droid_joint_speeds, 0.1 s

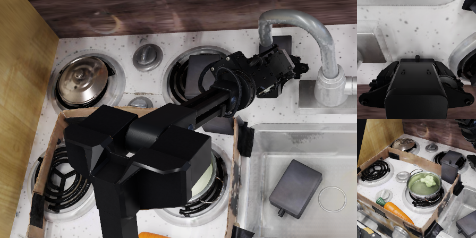R joints -19 32 15 48 14 120, 417 -111 20, 56 -2 -83, 3 100 0, 51. Camera 9 -191 705, 41 28 -87, 9 -96 -26

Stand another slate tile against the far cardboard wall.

[-0.02, 0.02, -0.01, 0.34, 0.00, -0.37, 0.27]
